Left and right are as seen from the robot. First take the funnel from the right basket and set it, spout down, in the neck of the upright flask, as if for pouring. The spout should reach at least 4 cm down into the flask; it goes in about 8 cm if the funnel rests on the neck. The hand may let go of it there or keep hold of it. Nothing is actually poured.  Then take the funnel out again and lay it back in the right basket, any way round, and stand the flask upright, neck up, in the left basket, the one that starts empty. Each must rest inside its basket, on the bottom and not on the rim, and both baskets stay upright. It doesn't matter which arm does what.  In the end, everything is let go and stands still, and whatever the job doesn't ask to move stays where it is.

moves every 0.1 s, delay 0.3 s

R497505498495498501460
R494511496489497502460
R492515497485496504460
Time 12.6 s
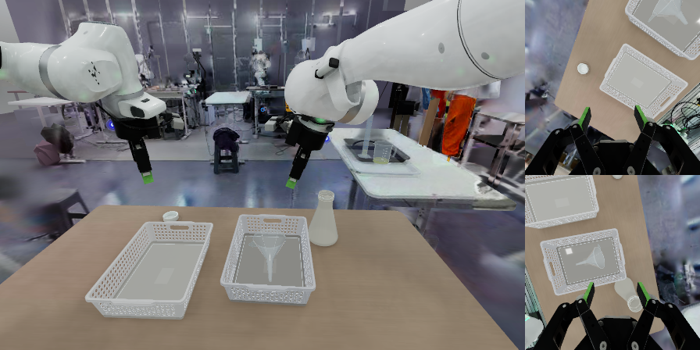C523 R520575417473594519527489596088e572496292 L423568408500599517549515414088e381495285

R492515497485495504460
R491514494484494504468
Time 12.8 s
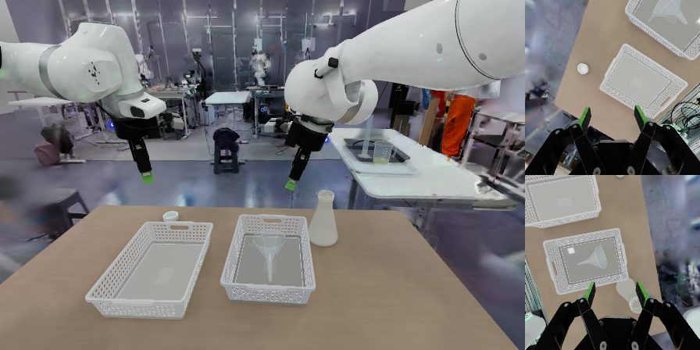C523 R518577415471595511525496597074e572498295 L423568408500599517549515414088e381495285

R490513494484495504478
R491514496484495505488
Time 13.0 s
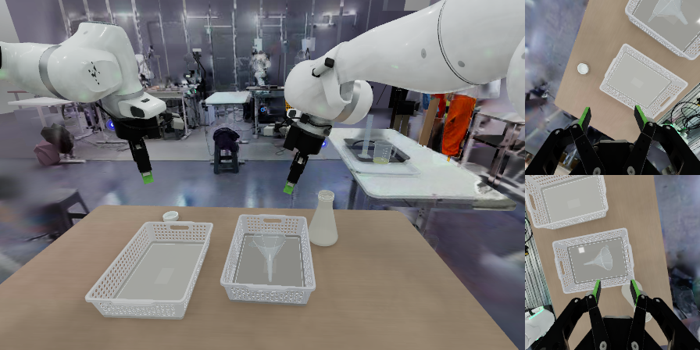C523 R517582414467594496521511597049e572501303 L423568408500599517549515414088e381495285

R492514496484495505500
R491514495484495504500
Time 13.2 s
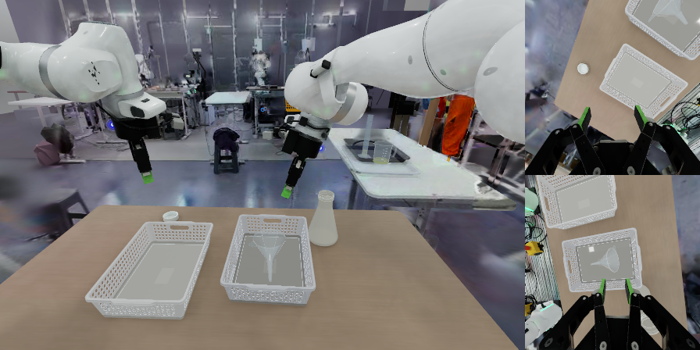C523 R515585413465593486518521596034e572503308 L423568408500599517549515414088e381495285

R491512496485495504500
R494507498491497502500
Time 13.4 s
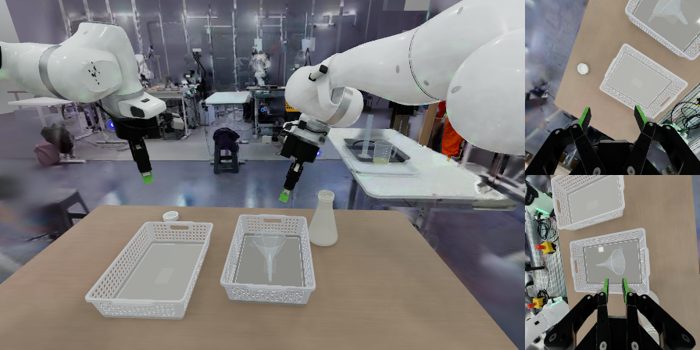C523 R513588411462589474513533594032e571508316 L423568408500599517549515414088e381495285

R496504499493498502500
R495503496492498502500
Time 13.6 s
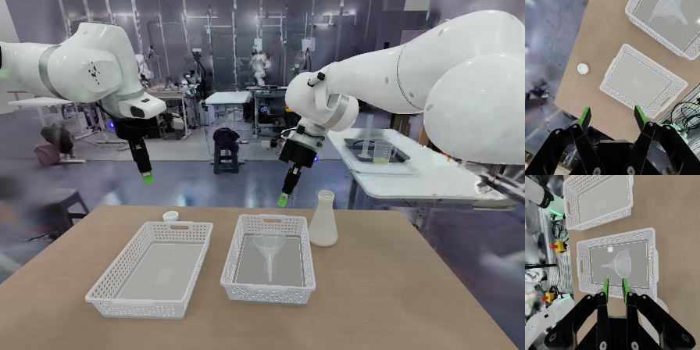C523 R511592410461584462508545589032e571514324 L423568408500599517549515414088e381495285

R495507498491497502500
R497508501493498502500
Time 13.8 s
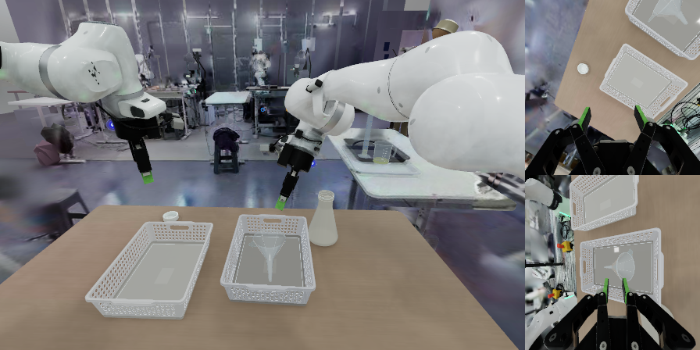C523 R511593410461582459507547588032e571516326 L423568408500599517549515414088e381495285

R498501499496499501500
R497499498497499501500
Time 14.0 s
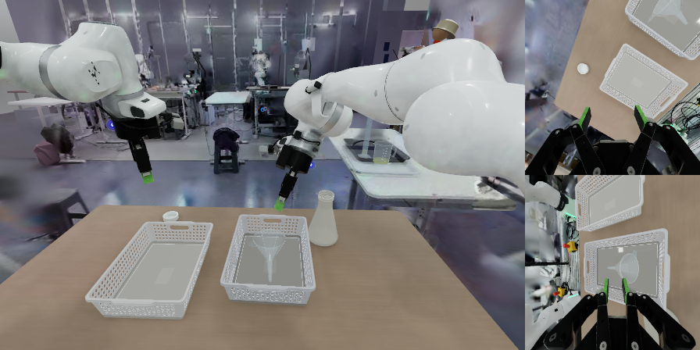C523 R510595409460578452504553584032e571520330 L423568408500599517549515414088e381495285

R496502498495498501500
R496506499494498502500
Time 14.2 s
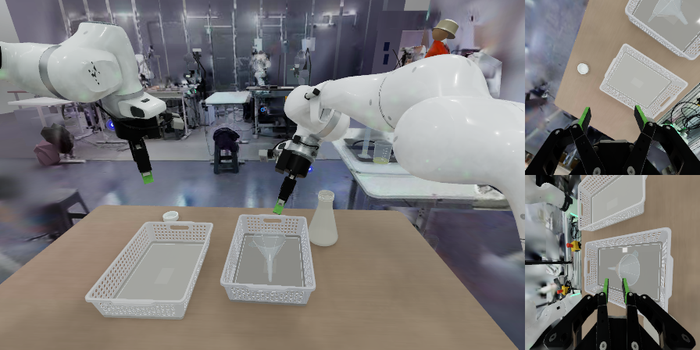C523 R509596409460576449503556583032e571522332 L423568408500599517549515414088e381495285

R497505500495499502500
hold
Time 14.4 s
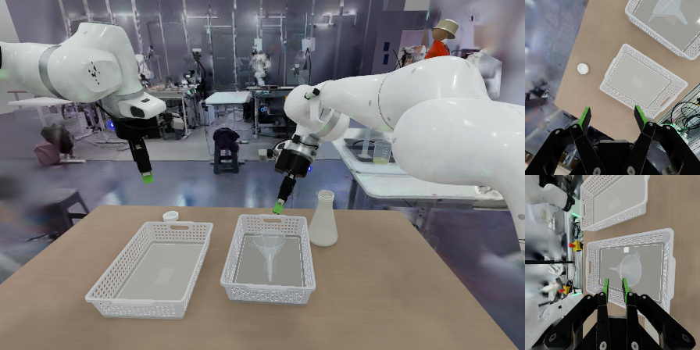C523 R509596408460575447501559581032e570525334 L423568408500599517549515414088e381495285

R499497499
hold
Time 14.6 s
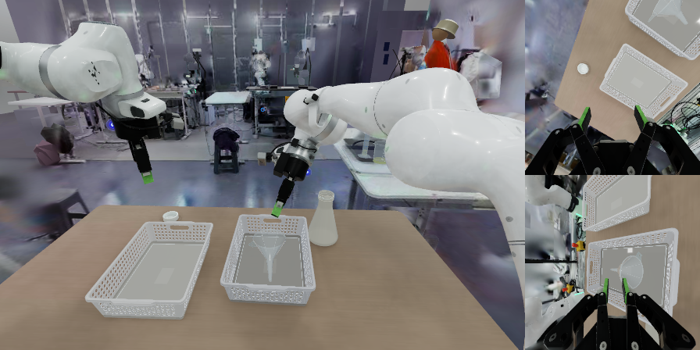C523 R508598409460572443500562579032e570528336 L423568408500599517549515414088e381495285

hold
hold
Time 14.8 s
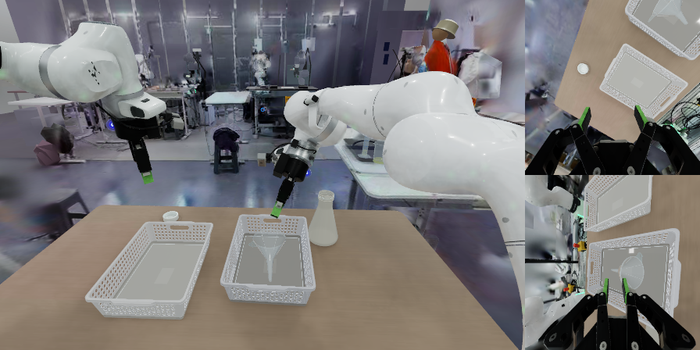C523 R508598408459572443500562578032e570528336 L423568408500599517549515414088e381495285

hold
R498508497
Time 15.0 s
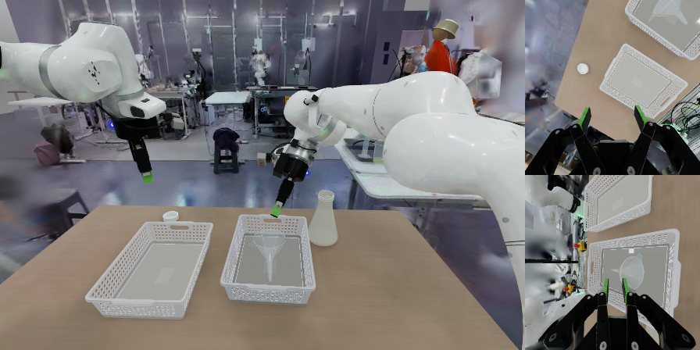C523 R508598408459571443500562578032e570528336 L423568408500599517549515414088e381495285

R496518494
R494522492
R494517493500500499500
R495511494
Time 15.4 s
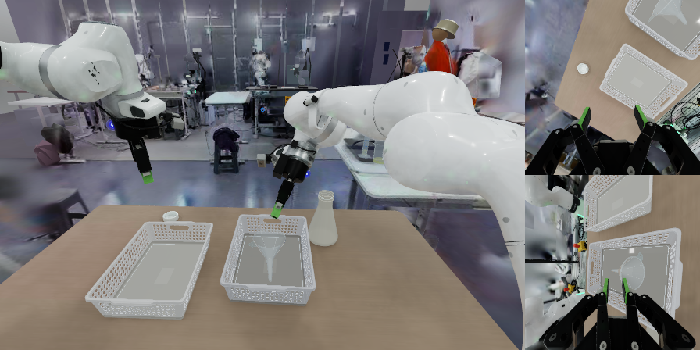C523 R507602407459571443500563578032e570528336 L423568408500599517549515414088e381495285

R496510496
R499507498
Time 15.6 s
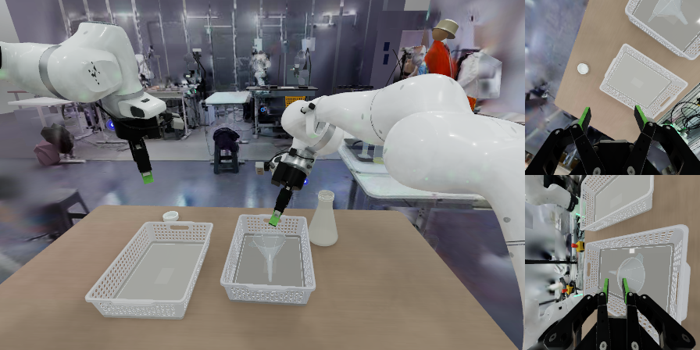C523 R506605405460571442500563578032e570528336 L423568408500599517549515414088e381495285

R499504498
R498503497
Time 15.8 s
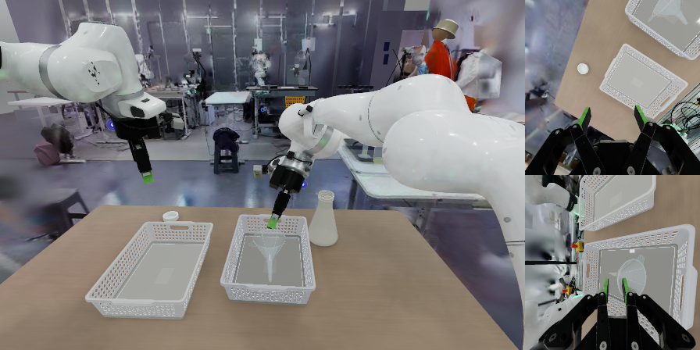C523 R505607404460571442500563578032e569527336 L423568408500599517549515414088e381495285

R497506495
R496506496
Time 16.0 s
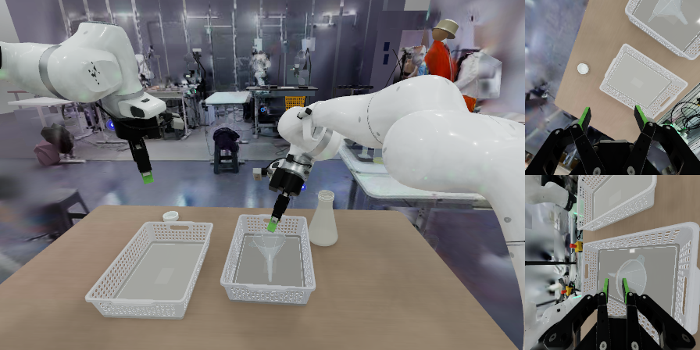C523 R505608404460571442500563578032e569527335 L423568408500599517549515414088e381495285

R496506496
R497504498
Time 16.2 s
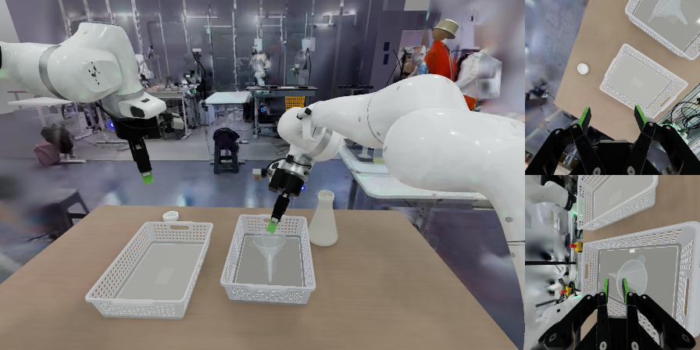C523 R504609403460571442500563578032e569526335 L423568408500599517549515414088e381495285

R499502499501501500468
R500500500501501500468
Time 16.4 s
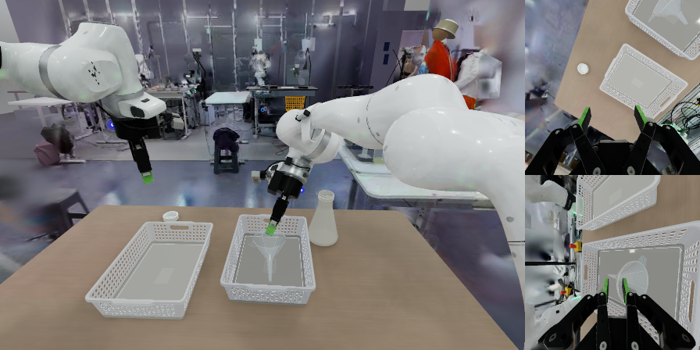C523 R503610402460571442500563578032e569526335 L423568408500599517549515414088e381495285

R500500499500500500471
R499501500500500501482
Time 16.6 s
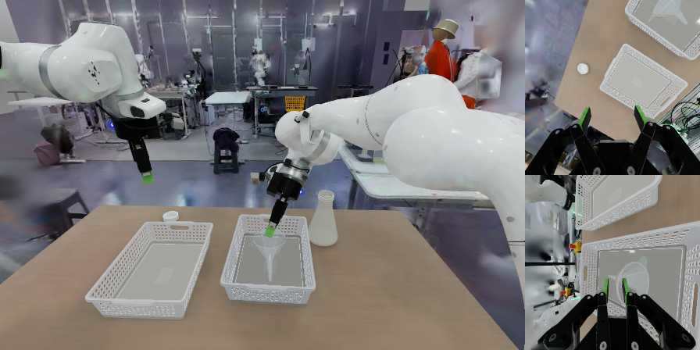C523 R503610402460572443501563578024e569525334 L423568408500599517549515414088e381495285

R499501501500500501492
R500501501500500500494
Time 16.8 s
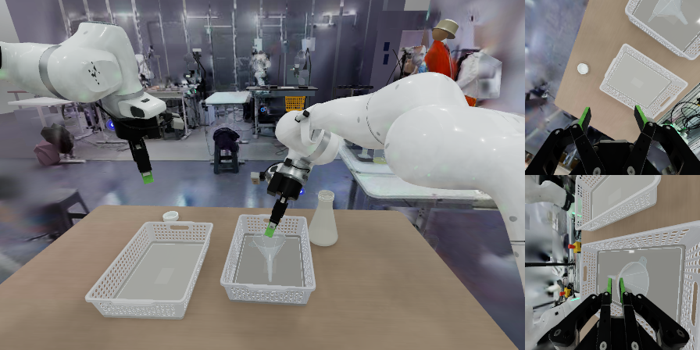C523 R503610402460572443501563578009e569525334 L423568408500599517549515414088e381495285

R500501500500500500494
R500501500500500500494
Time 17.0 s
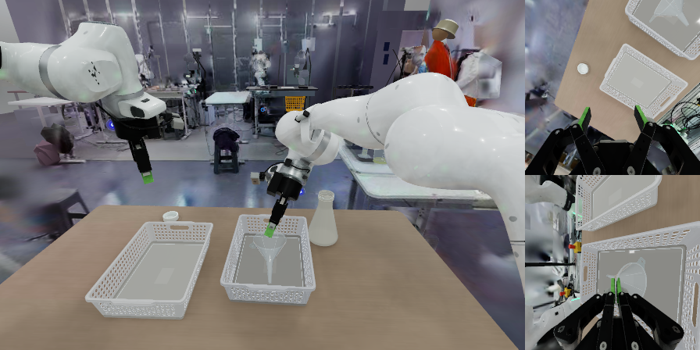C523 R503610402459571443501563578006e569525334 L423568408500599517549515414088e381495285

R500486497505500500494
R500471493510500500494
R501456487514500499494
R501455484515500500494
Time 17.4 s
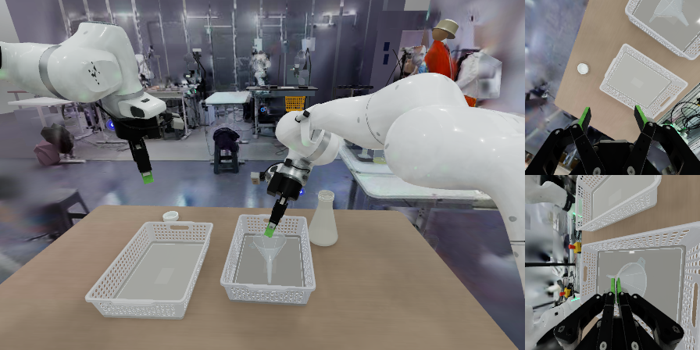C523 R503609402459572444500561579006e569523332 L423568408500599517549515414088e381495285

R503459487515500500494
R504459488516500500494
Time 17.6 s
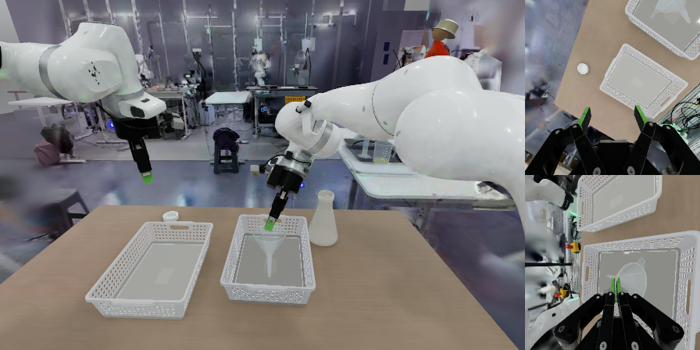C523 R503599400460578452501552585006e569515324 L423568408500599517549515414088e381495285

R507457491517500500494
R511458492518501500494
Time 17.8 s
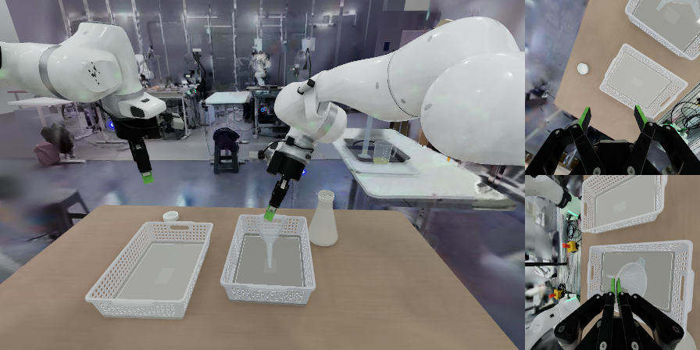C523 R504588397460584464501539592006e570506312 L423568408500599517549515414088e381495285

R517462497518500500494
R521465501518500500494
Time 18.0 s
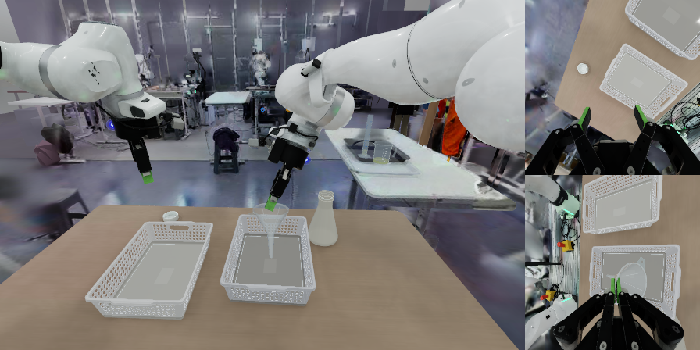C523 R504580396460588473500530595006e571501304 L423568408500599517549515414088e381495285

R523472507517500500494
R524477509515500500494
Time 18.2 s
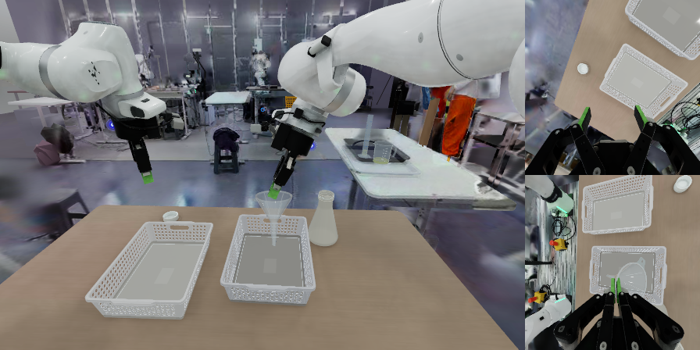C523 R507571396461591485501516599006e572497293 L423568408500599517549515414088e381495285

R524481510514500500494
R524481511514500500494
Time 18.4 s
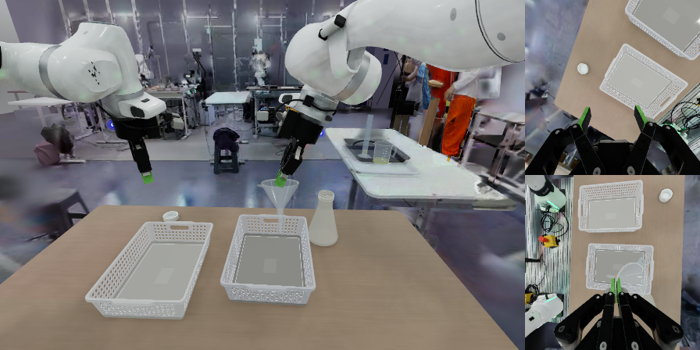C523 R512564397461592497501503600006e573495285 L423568408500599517549515414088e381495285

R525482510514500500494
R524483510514500500494
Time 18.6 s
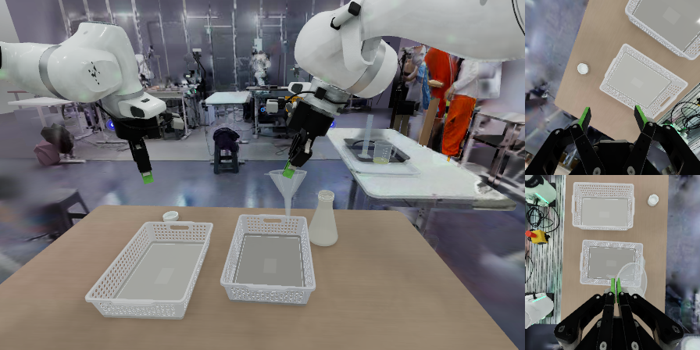C523 R517560400461592507501493600006e574494279 L423568408500599517549515414088e381495285

R526486513515500500494
R526489514515500500495
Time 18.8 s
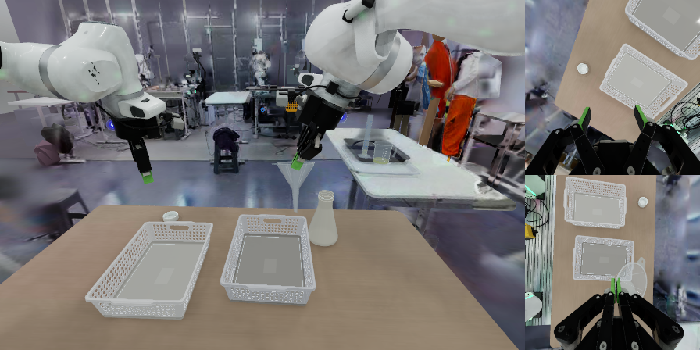C523 R523556402461591516500482598006e575494275 L423568408500599517549515414088e381495285

R527495515513500501495
R525499515511500501494
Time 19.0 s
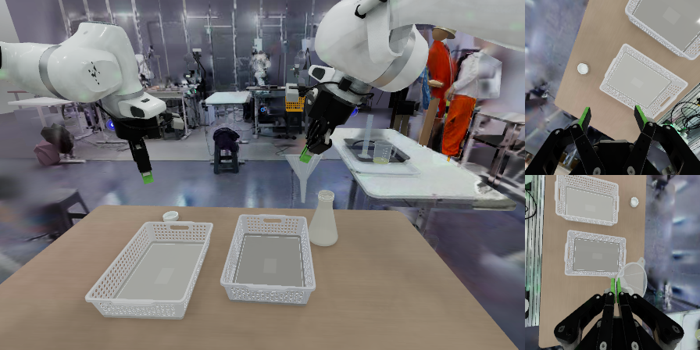C523 R528552405462588527500471596006e575493270 L423568408500599517549515414088e381495285

R515501510506500500494
R510502508505500500495
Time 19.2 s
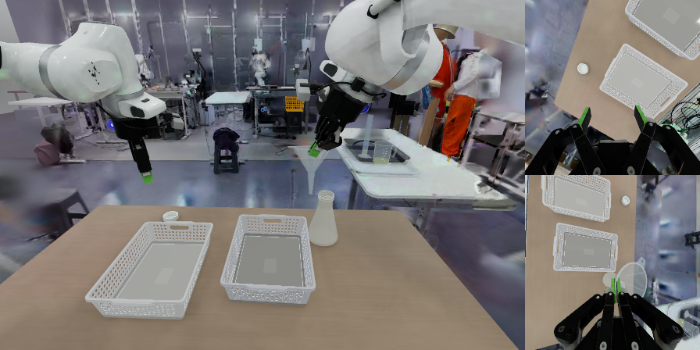C523 R534551408462585535500462592006e576493268 L423568408500599517549515414088e381495285

R511502509505500500494
R514505510505500501495
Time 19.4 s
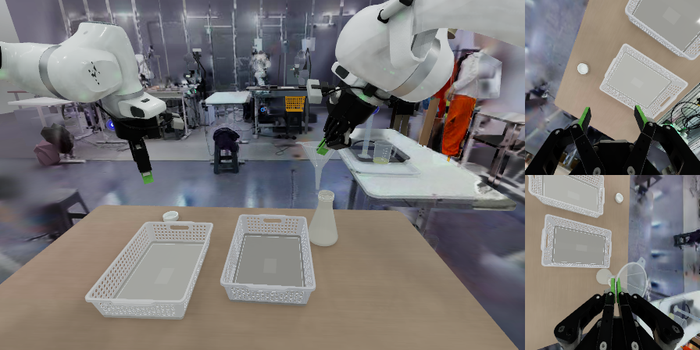C523 R538551411462583540501457590006e576493267 L423568408500599517549515414088e381495285

R510504508503500500494
R504501504
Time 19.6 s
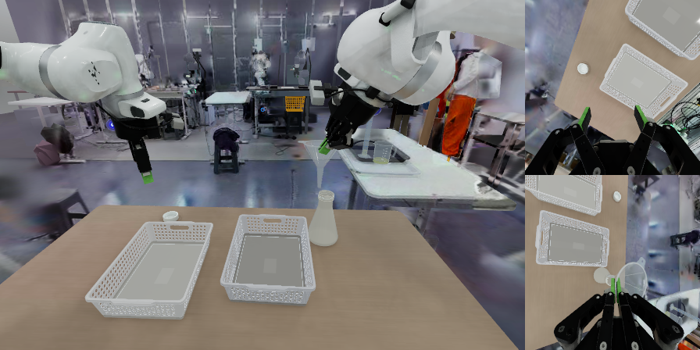C523 R542552414462582544500453588006e576493267 L423568408500599517549515414088e381495285

R504501503502500500494
R505501504
